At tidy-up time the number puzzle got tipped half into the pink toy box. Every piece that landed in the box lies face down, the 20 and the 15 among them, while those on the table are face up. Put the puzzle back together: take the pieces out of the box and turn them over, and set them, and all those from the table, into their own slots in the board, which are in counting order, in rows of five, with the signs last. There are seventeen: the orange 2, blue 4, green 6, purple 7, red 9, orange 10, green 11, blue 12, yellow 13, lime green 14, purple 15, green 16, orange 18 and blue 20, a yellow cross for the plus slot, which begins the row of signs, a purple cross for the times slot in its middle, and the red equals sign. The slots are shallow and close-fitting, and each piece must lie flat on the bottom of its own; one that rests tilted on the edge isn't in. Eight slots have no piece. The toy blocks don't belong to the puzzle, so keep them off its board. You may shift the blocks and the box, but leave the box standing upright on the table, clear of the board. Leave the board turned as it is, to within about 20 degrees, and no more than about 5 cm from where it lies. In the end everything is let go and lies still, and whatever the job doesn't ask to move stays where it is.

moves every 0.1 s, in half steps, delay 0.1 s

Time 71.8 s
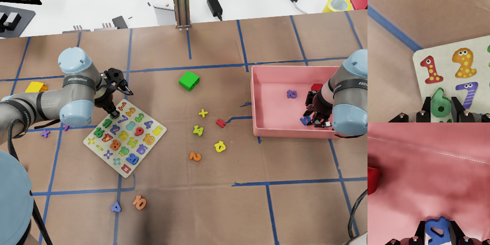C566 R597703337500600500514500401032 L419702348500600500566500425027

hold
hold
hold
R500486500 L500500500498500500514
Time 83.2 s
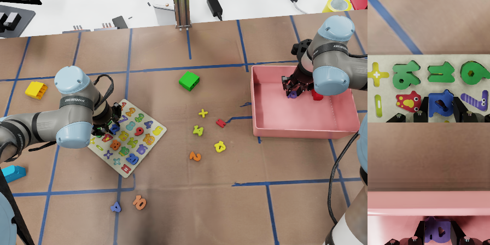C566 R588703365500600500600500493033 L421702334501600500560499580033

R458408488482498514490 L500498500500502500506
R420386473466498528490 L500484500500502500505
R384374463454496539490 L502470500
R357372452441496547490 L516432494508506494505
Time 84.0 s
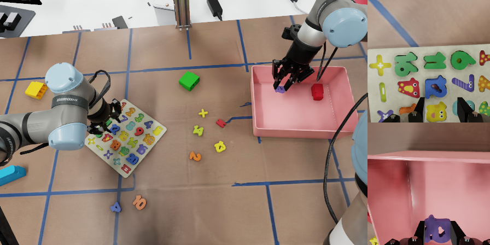C566 R566680357474591467597524491033 L425692332505600506564492577043

R317396438425496565490 L627346449574542459500
R315398438423496565490 L637350444582544459500
R315400438423498565490 L643354440588544461500
R315402438425498565490 L649358438594542463500
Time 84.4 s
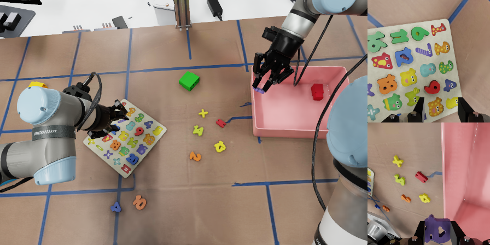C566 R545668349454566440588545482033 L439674327525591532571460558044

R315404438425500563490 L651362436598542467500
R317404436427500563490 L651366438598538469500
R317406436427500563490 L651370440600534473500
R319408432431500561490 L649376446596528477500
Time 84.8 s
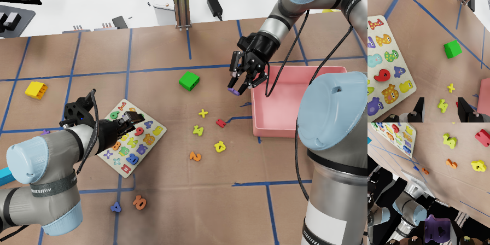C566 R523656341442530424574559467033 L457658320544568559570433524044

R321410430433502557490 L649386454592524479500
R339422430443502547490 L642402472582520481500
R357432430454502539490 L636418488574516485500
R391450441470502528490 L608446503552510489500
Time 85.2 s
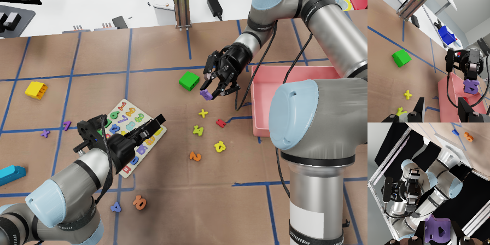C566 R502645332439493421559563450033 L474644316556538574565425490044

R419466449480502518490 L582468515534506492500
R448480465490502510490 L552484515520502494500
R468490478494500504490 L530492512510502496500
R482494488 L516496508
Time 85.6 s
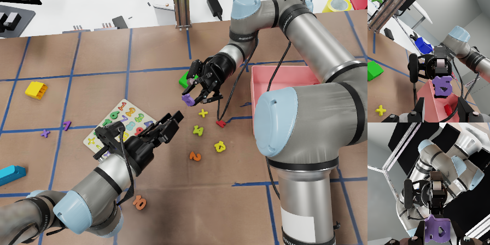C566 R491641326440480423553563443033 L485639317560523577561425474044

R490496494 L508498504
R494496496 L504498502
R496498498
R496498498
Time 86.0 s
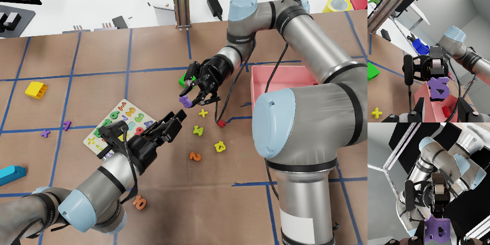C566 R490640325440479423553562442033 L487639318560521577561425473044

hold
hold
hold
hold
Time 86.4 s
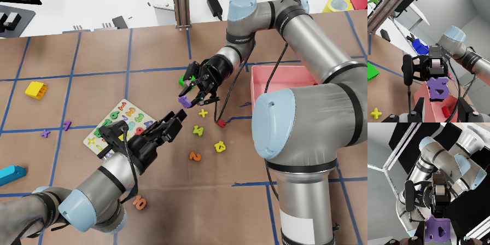C566 R490640325440479423553562442033 L487639318560521577561425473044

hold
L508504514498498500500
L520506528498498498500
L526510536
L532512542496498496500
L526510534
L520508524
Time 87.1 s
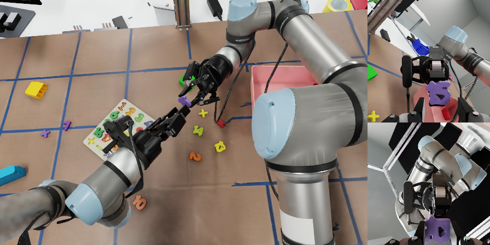C566 R490640325440479423552563442033 L489639321560521577560425473044

L512506514
L506504508
L504504504500500500460
L502502502500500500460
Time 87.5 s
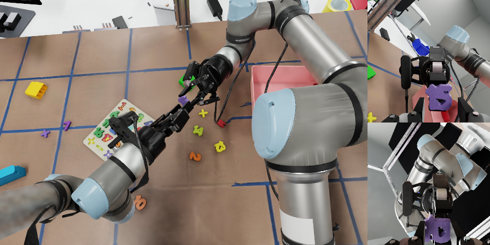C566 R490640325440479423552563442033 L491640324560521577560424475044

L500502500500500500460
hold
L500500500500500500469
L500500500500500500471
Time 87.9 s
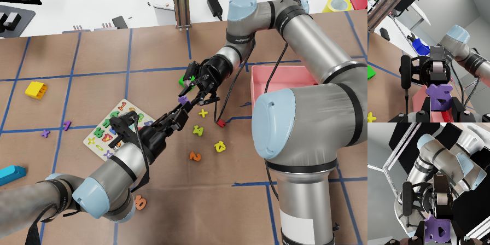C566 R490640325440479423552563442033 L491640324560521577560424475028

L500500500500500500471
R500500500500500500514 L498500500500500500471
R502500500500500500507
R502500502500500500507 L498500498
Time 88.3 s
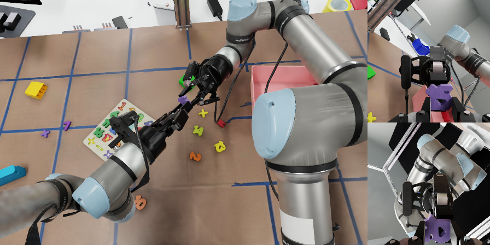C566 R490640325440479423552563442033 L491640324560521577560424475028

R502500502500500500507
R510502512500500500507 L492498490
R518506520 L484494480
R554506527512500490540 L462500466496502514490
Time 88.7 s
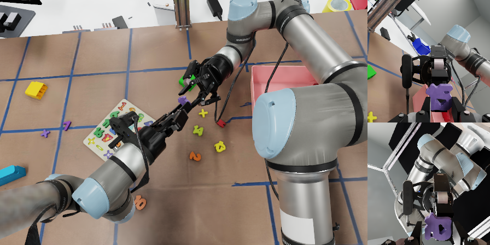C566 R490640325440479423552563442040 L491641324560521577560424475028

R590506529524500482540 L443506453492504528490
R632502520542500466540 L425524453481508548490
R664494506558500457540 L415538455475514564490
R684488492569500447540 L410550461469518574490
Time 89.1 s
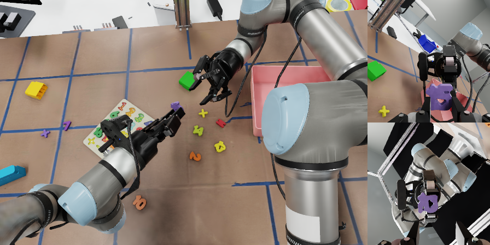C566 R500641328439490421557564448054 L485642319558530576567430476028

R694484482577502441527 L410560467467524580490
R698482474579502437513 L408568471461532586490
R700480468583502435508 L404574475457536590490
R700480464583502435506 L402580479453544591490
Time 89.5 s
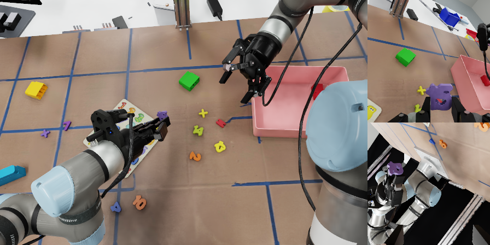C566 R522639327442527424571562467085 L474649316550558565585452478028

R700478462585502435500 L400586481447550593490
R700478460585502435500 L400598481443556589490
R700480460585502433500 L400608481439560585490
R700484458585502433500 L406626483439560577490
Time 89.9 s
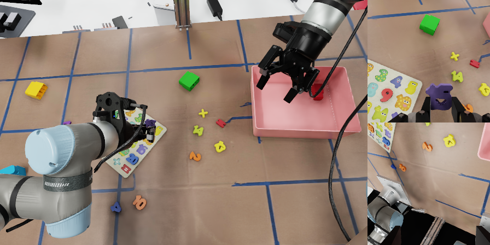C566 R547637322454566440586549487087 L463660314532585542593481468028

R702488458583502433500 L410644483439558569490
R698500458583502435500 L424660487445550555490
R696512460581502435500 L436672489453542545490
R670532464571502445500 L456662491466532532490
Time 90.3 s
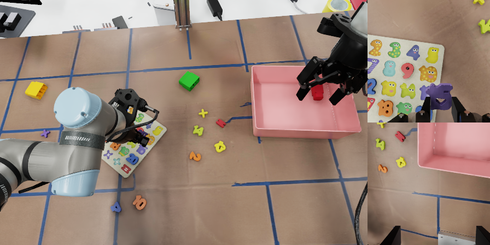C566 R568635318473590465596529499087 L453674313513598516587497452028

R646550470561500453500 L470650494476522520490
R602556477542500466500 L482618496486514512490
R568556485528500476500 L490588500492508506490
R538540490516500486500 L496558498496504504490
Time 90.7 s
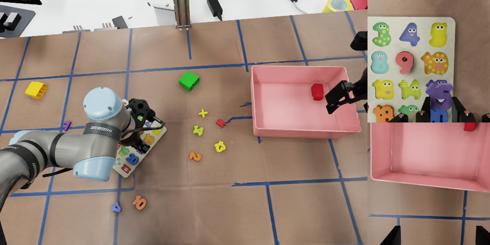C566 R589641314496600494600505503087 L447695312501600501581500441028

R520526494508500492500 L498534498
R508514496 L500518498
R504506498 L500508498
L500504500
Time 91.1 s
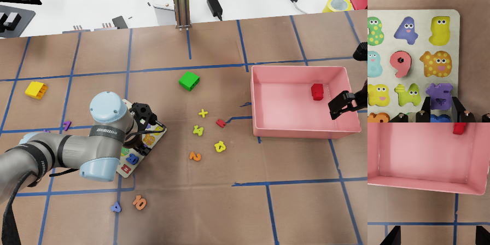C566 R593644313500600499600500503087 L447700312500600500580500440028

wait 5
L498500498
L496502494
L496504494
L496506496
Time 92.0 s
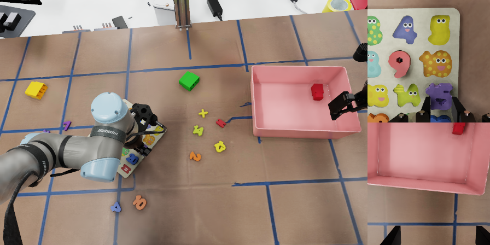C566 R593645313500600500600500504087 L447701312500600499580500440028

L496504498
L498504500
L498504500
L498504500
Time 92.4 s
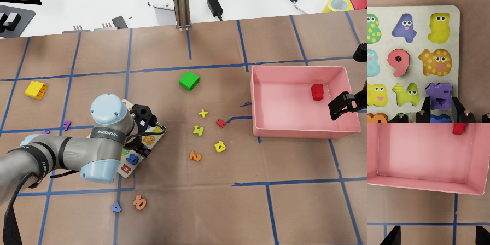C566 R593645313500600500600500504087 L447701311500600500580500440028

L498504500
L498504500
L498504500
L498504498
L500504500
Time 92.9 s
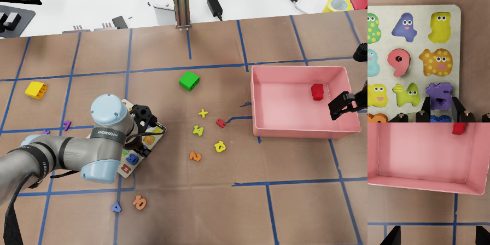C566 R593645313500600500600500504087 L446702311500600500580500440028

hold
hold
hold
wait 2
L500500500500502500514
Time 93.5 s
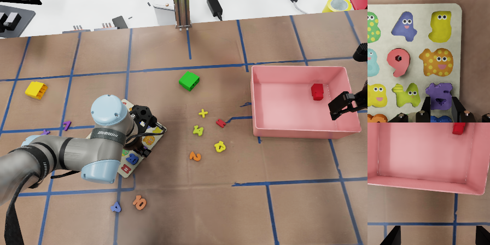C566 R593645313500600499600500504087 L446702311500600499580500440028

L500500500500502500506
L500500500500502500506
L500498500500502500506
L500486500500500500505
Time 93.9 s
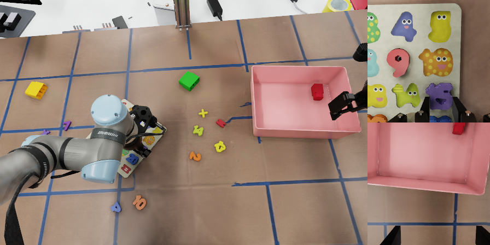C566 R593645313500600499600500504087 L446702311500600499580500439033

L500474498
L504456468500494500519
L509440440500488500519
L515442388502480500519
